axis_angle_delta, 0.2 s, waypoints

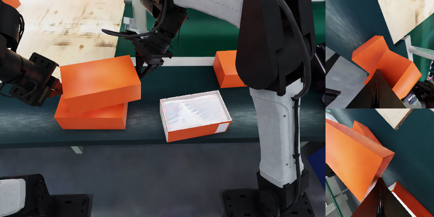R 316 41 125, -26 50 -83, 60 -58 -54, 0. L 254 235 137, 35 -21 -91, 78 -48 41, 0. Camera -90 0 552, 57 -4 -82, -4 -100 2

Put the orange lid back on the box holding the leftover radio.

right position: -1.7 -2.4 3.3; rotation: 0.96 -0.29 0.05 7.9
left position: 0.7 -4.9 2.1; rotation: -0.12 -0.42 -0.90 11.0
